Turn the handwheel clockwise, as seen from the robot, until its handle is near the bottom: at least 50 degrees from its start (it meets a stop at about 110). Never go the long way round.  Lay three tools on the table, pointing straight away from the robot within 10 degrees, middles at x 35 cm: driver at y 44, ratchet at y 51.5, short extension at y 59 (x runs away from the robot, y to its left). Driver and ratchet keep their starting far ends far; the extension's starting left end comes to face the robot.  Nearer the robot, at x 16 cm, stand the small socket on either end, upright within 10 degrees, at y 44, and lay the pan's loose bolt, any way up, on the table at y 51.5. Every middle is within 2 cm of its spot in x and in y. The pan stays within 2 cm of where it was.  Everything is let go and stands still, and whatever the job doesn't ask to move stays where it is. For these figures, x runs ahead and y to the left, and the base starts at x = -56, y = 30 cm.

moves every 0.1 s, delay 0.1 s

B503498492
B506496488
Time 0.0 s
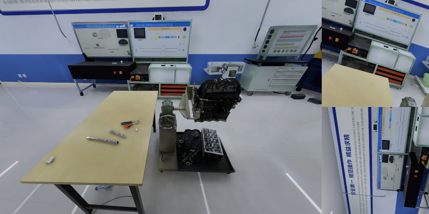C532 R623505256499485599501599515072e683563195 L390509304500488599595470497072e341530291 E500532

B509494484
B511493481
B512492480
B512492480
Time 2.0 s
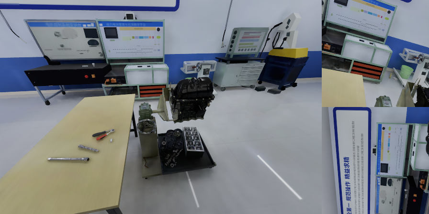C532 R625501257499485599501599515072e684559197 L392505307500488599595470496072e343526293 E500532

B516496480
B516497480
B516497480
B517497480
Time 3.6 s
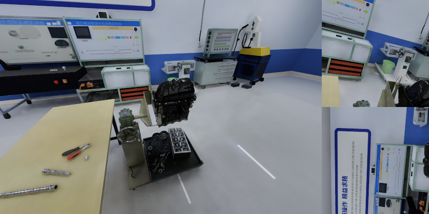C532 R623503256499485599501599515072e683561196 L390507304500488599595470497072e341528290 E500532

B512498485
B508498491
hold
hold
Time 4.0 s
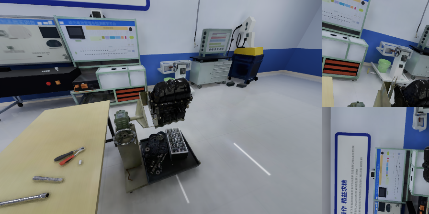C533 R624506255500485599501599515072e684564194 L392510305501488599595470496072e342531292 E500532

hold
hold
hold
E675555
E675555
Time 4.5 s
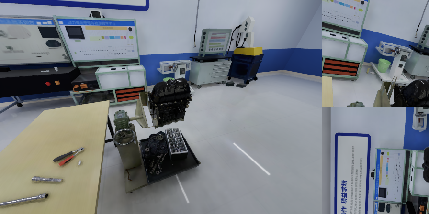C533 R624506255500485599501599515072e684564194 L392510305501488599595470496072e342531292 E504533

E628519
E557501
E513501
hold
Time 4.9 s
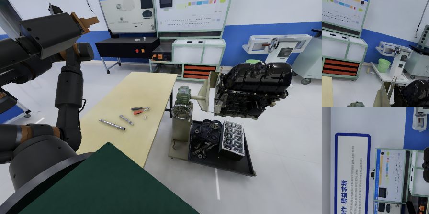C542 R612503181555485582509599512072e628561098 L448507353556488582577470443072e400528370 E535543

hold
L501500500e500500500
L502502502499500503500e499502501
L505505505498500506500e499505502
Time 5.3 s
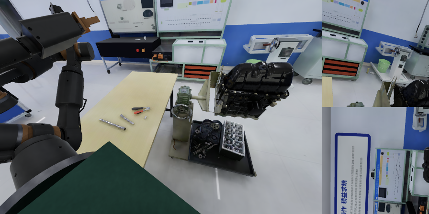C542 R612503181556485582509599512072e627561097 L449507354557488582577471443072e401528370 E535543

L508508507498500508500e499508503
L511511509497501511500e498511503
L513513512495501514500e497513504
L514517514494502515500e497515504
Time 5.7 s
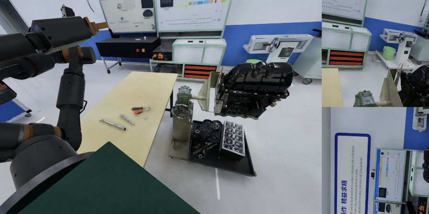C542 R612503181556485582509599512072e627561097 L453510357558500581580480443072e400532372 E535543

L516519515494503516500e496518504
L517522518494504518500e495518504
L517525519493505519500e495520504
L518529520492506519500e494520503
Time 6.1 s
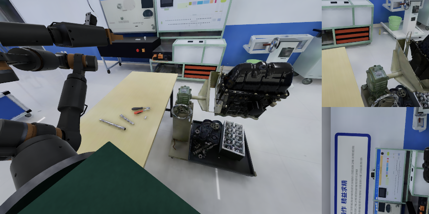C542 R612503181556485582509599512072e627561097 L460519364560523577579497439072e398539373 E535543

L518531521492507519500e493522502
L517535523491508519500e493523502
L517538525490509518500e491524501
L516540526490510517500e490524500
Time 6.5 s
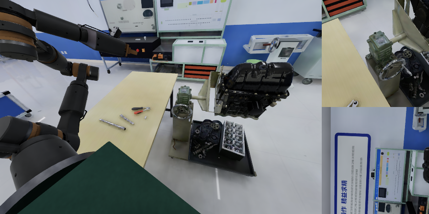C542 R612503181556485582509599512072e627561097 L469533373558549565570511429072e395549374 E535543

L514543526490511516500e490524499
L513547527490512514500e489525498
L509549528490511512500e488524497
L506552528490511511500e488523496
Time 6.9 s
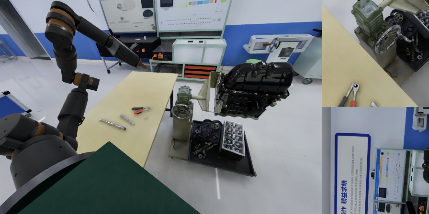C542 R612503181556485582509599512072e627561097 L475551384554570546552515416072e391559374 E535543

L504554528491511510500e488522495
L501556529491510509500e488520494
L497558528491509507500e487519493
L493560527492509506500e486519492
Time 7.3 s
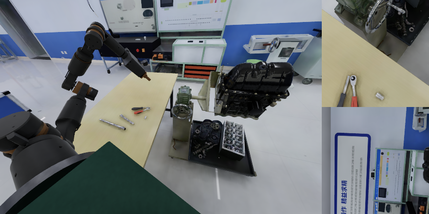C542 R612503181556485582509599512072e627561097 L477574397550582527535509407072e386568372 E535543

L489560527494508505500e487518492
L484560525494507505500e487516491
L481561524495506504500e487514491
L478558522496505504500e487513491
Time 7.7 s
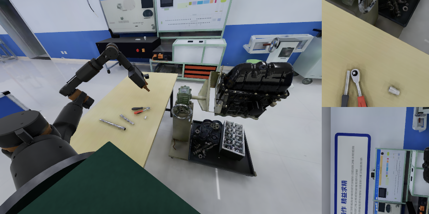C542 R613502180556485582509599512072e628560096 L473599407546588513522503402072e380575367 E535543

L475556519497505504500e488511491
L474553517498504503500e488510491
L472550514498503503500e489509492
L472546512499503503500e490507492
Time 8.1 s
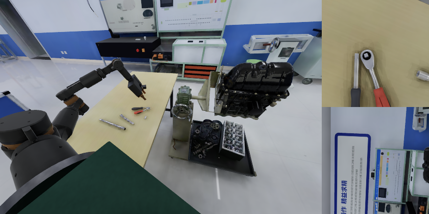C542 R613502180556485582509599512072e628560096 L462622416543590506514500401072e375579363 E535543

L472541510499502504500e492506493
L474535508499502503500e493505494
L478529506500502502500e494504495
L482523504500501502500e495503496
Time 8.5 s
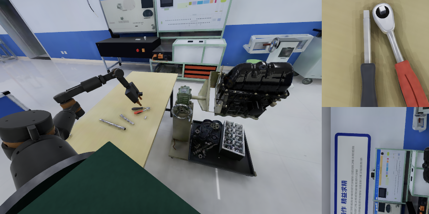C542 R613502180556485582509599512072e628560096 L452639420539592504510500400072e372582361 E535543

L487516503e497502497
L492509502500500501500e498501498
L497503500e499500500
hold
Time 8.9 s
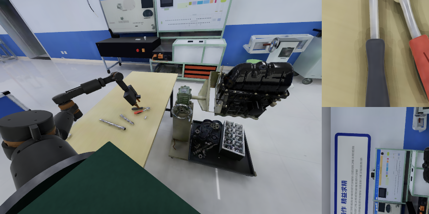C542 R613502180556485582509599512072e628560096 L447645421538592503509500400072e370583359 E535543

hold
hold
hold
L499502500500500500460
L499504500500500500460
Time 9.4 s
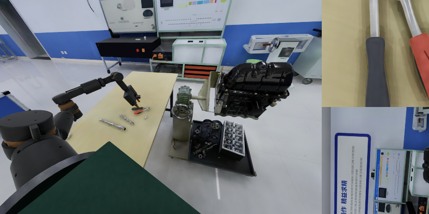C542 R613502180556485582509599512072e628560096 L447645421538592503509500400068e370583359 E535543

L500504500500499500468
L500503500500499500479
L500503500500500501490
L500502500
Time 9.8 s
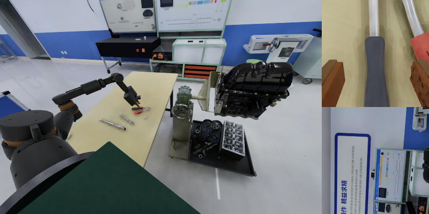C542 R613502180556485582509599512072e628560096 L447647421538593503510500400034e370583359 E535543

L500502499
L500502500500499499500
L499502500
L499502499
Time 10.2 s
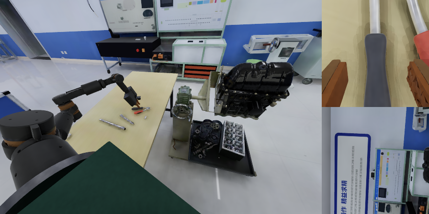C542 R613502180556485582509599512072e628560096 L446648421538593504510500401031e370583359 E535543

hold
L500501500
L500502500
L500502500500499500500
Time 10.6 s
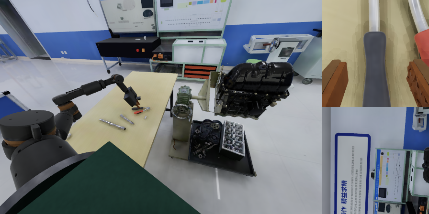C542 R613502180556485582509599512072e627560096 L446649421538593504510500401031e370584359 E535543

L500502500
L500502500
L500502500
hold
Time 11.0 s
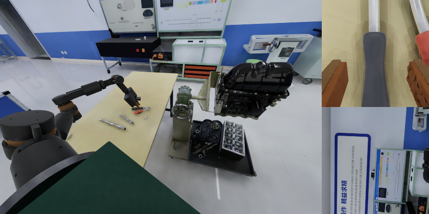C542 R613502180556485582509599512072e627560096 L446649421538592504511500401031e370584359 E535543

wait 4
L500501500
L500502500
L500502500
L501502500
L500502500
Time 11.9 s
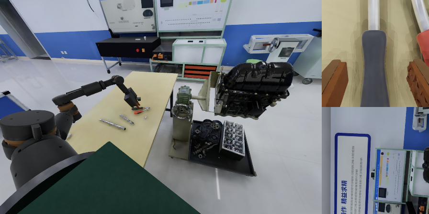C542 R613502180556485582509599512072e627560096 L446650421538592504512500401031e369584359 E535543

L500502500
L501502500
L500502500
L500502500
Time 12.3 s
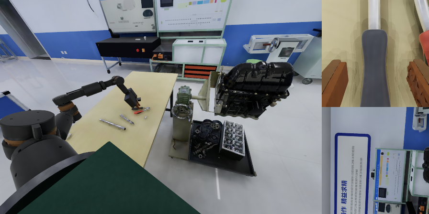C542 R613502180556485582509599512072e627560096 L446651421538592504512499401031e370584358 E535543

L501502500
L501502500
L500502500
L500502500
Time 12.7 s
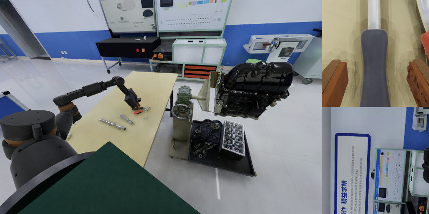C542 R613502180556485582509599512072e627560096 L446652421538592504512499401031e370585358 E535543

hold
L500501500
L500502501
L501503500
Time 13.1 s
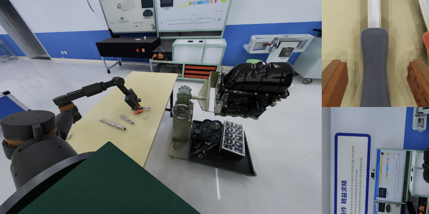C542 R613502180556485582509599512072e627560096 L446653421538592504512500401031e370585358 E535543

L501502500
L500502500
L501502500
L501502500
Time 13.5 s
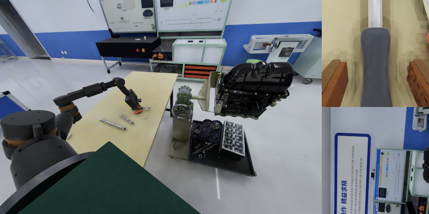C542 R613502180556485582509599512072e627560096 L447654421538592504512499401031e370585358 E535543

L500502500
L500502500
L501502500
L501502500
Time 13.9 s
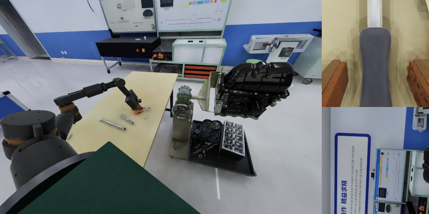C542 R613502180556485582509599512072e627560096 L447655421538592504512499401031e370586358 E535543

L500502500
L500502500
hold
hold
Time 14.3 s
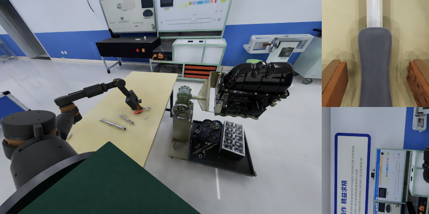C542 R613502180556485582509599512072e627560096 L447656421538592504512499401031e370586358 E535543

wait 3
L500500501501499500493
L500500501501499500493
L500500499500500500485
L500500500500500500485
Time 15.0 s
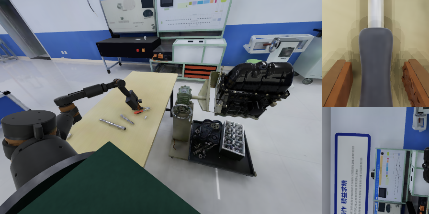C542 R613502180556485582509599512072e627560096 L447656421538592505513500401023e370586358 E535543

L500500500500500500489
L500500500500500500490
L500500500500500500494
L500500500500501500494
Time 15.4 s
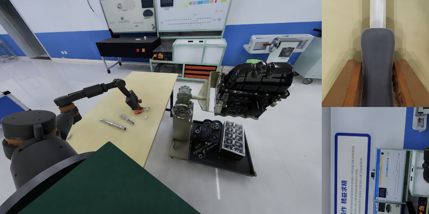C542 R613502180556485582509599512072e627560096 L447656421538592505513500401015e370586358 E535543

L500500500500500500494
hold
hold
hold
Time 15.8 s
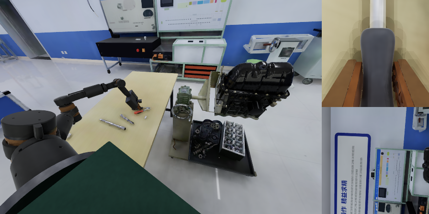C542 R613502180556485582509599512072e627560096 L447656421538592505512500401015e370586358 E535543

L500486500
L500473500
L509476503500492500490
L518483504500484500490
L521485503501482500490
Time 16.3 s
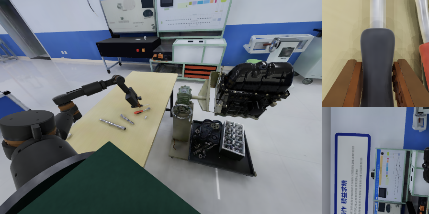C542 R613502180556485582509599512072e627560096 L449649422536593508522499402015e370584359 E535543

L521485503501482500490
L521486503500482500490
L521485503500482500490
L521485503501483500490
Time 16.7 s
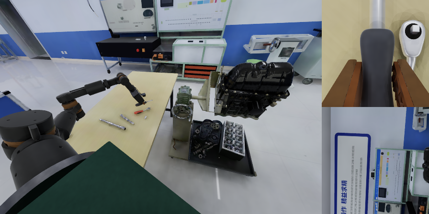C542 R613502180556485582509599512072e627560096 L458642423532593518550499413015e374583362 E535543

L521485503501483499490
L521485503500482499490
L521485503500482500490
L522485503500483500490
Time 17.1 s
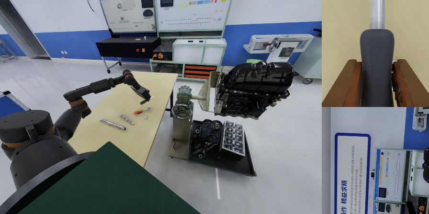C542 R613502180556485582509599511072e627560096 L466637425526593526572499431015e382583365 E535543

L523485502501483500490
L514491501501491500490
L504497500
hold
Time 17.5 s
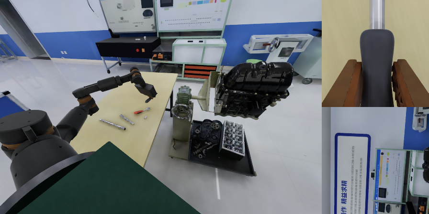C542 R613502180556485582509599511072e627560096 L474632425521593531584500445015e390582369 E535543

hold
hold
L506505503500497500490e508505501
L520520509500490499490e527518502
L534539510500484499490e546533499
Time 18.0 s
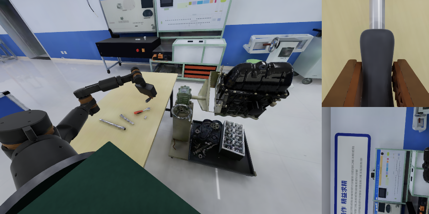C542 R613502180556485582509599511072e627560096 L474634427519593533586501450015e394584369 E535543

L538553504500482500490e554541493
L537554494499484501490e551540488
L523537491498489501490e534526489
L511515493499497500490e513511495
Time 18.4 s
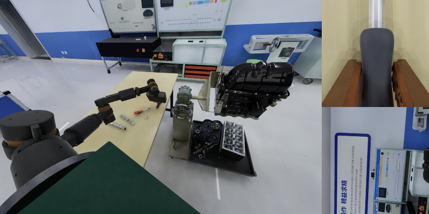C542 R613502180556485582509599511072e627560096 L489653428510593536596500472015e413598367 E535543

L503502499
hold
hold
hold
L500499500500500500534
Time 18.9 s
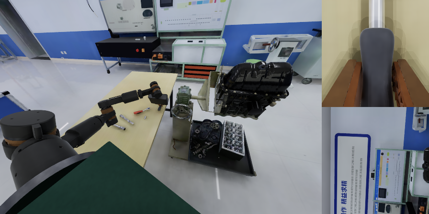C542 R613502180556485582509599511072e627560096 L491656427510593536596500474015e416601366 E535543

L500499500500500500534
L500486500500500499526
L500473500500500500515
L490474496500508500500
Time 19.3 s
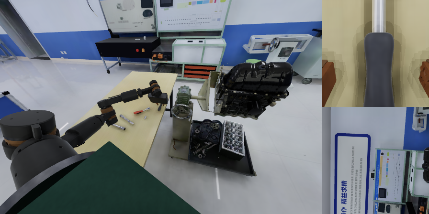C542 R613502180556485582509599511072e627560096 L490652428510593536597500474046e414600366 E535543

L480479492500517499500
L475482491500518500500
L473483492500517500500
L474482491501518500500
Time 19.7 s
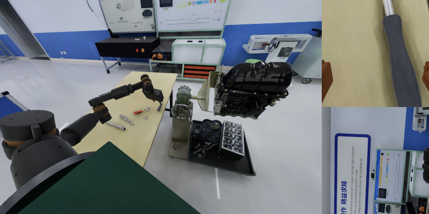C542 R613502180556485582509599511072e627560096 L483642424518593533587500452048e403596367 E535543

L474482491501518500500
L473482491500517500500
L474482490500517500500
L474482490500518500500
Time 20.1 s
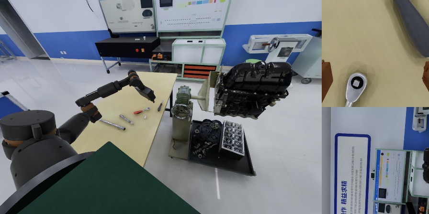C542 R613502180556485582509599512072e627560096 L472635419527593527570500429048e389593365 E535543

L474482491500518500500
L474481492500518500500
L476481490500518500500
L476481490501518500500
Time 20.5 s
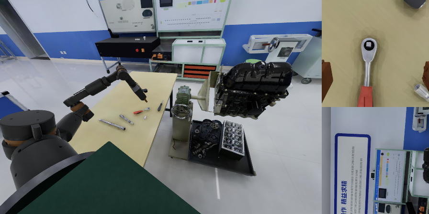C542 R613502180556485582509599512072e627560096 L462628414533593517546500411048e378589362 E535543

L475482490500518500500
L475482491500517500500
L476481491500517499500
L475481490500518499500
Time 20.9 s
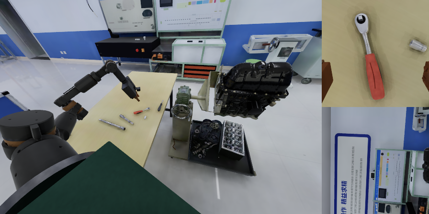C542 R613502180556485582509599512072e627560096 L451620409536593507519500402048e371585359 E535543

L475482490501518500500
L476482491500518500500
L477481491500518500500
L476481491501518500500
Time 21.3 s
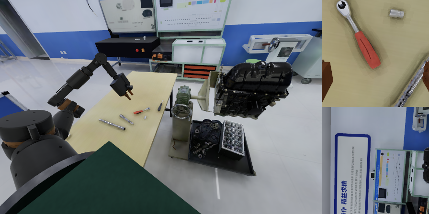C542 R613502180556485582509599512072e627560096 L440612404537593496490500401048e367582358 E535543

L476481490500518500500
L487489495500509499500
L498497500
hold
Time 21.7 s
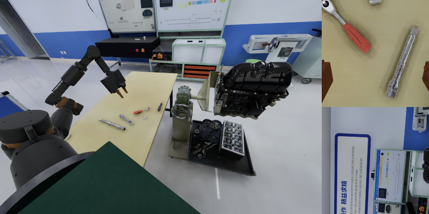C542 R613502180556485582509599512072e627560096 L433606402536593490471500404048e366579358 E535543

hold
hold
L500505499500502500500e499500499
L499521498500506501500e494500495
L496540495500510501500e487499490
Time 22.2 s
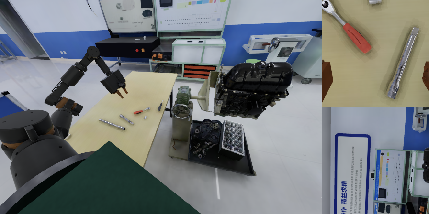C542 R613502180556485582509599512072e627560096 L433608402536593489469501405048e364580357 E535543

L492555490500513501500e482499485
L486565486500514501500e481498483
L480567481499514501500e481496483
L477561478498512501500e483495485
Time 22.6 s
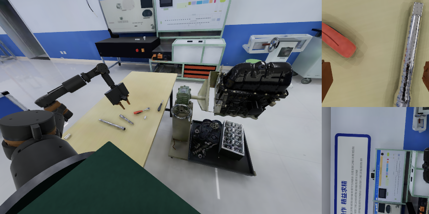C542 R613502180556485582509599512072e627560096 L430633397533593483450502414048e358579352 E535543

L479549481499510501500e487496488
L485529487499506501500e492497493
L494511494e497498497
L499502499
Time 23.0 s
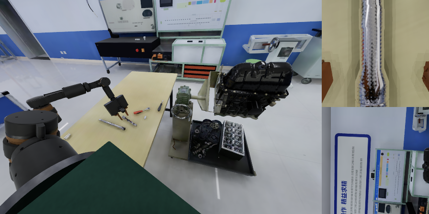C542 R613502180556485582509599512072e627560096 L423650391530593477439500420048e353577347 E535543

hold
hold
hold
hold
